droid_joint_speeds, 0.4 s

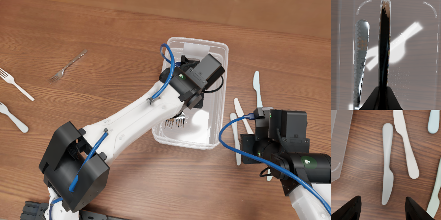R joints 9 76 54 -47 -2 -5, 289 -206 128, 35 8 -93, 22 -98 0, 45. L joints -36 123 101 -51 -13 -37, 409 -11 98, 37 0 -93, 4 -100 1, 7. Camera 141 3 754, 30 5 -95, 17 -99 0

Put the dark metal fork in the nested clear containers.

[0.00, 0.00, 0.00, 0.00, 0.00, 0.00, 0.52, 0.00, 0.01, -0.01, 0.02, 0.01, 0.00, 1.00]
